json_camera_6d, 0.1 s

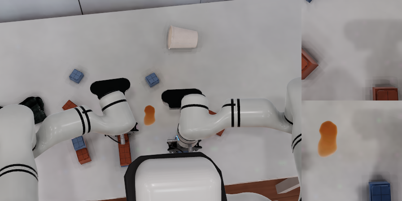R 89 139 1140, 0 35 94, 100 -7 3, 31. L -82 91 1180, -2 22 98, 99 -12 5, 31. Camera 1162, 0 -35 -94
{"right": {"position": [0.089, 0.139, 1.140], "rotation": [-0.076, -0.933, 0.352, 0.997, -0.071, 0.027], "gripper": 0.031}, "left": {"position": [-0.082, 0.091, 1.180], "rotation": [-0.126, -0.968, 0.217, 0.992, -0.119, 0.048], "gripper": 0.031}}

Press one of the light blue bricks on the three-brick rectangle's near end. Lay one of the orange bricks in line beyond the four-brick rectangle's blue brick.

{"right": {"position": [0.090, 0.139, 1.141], "rotation": [-0.075, -0.933, 0.353, 0.997, -0.072, 0.024], "gripper": 0.018}, "left": {"position": [-0.081, 0.093, 1.182], "rotation": [-0.123, -0.968, 0.217, 0.992, -0.116, 0.046], "gripper": 0.018}}
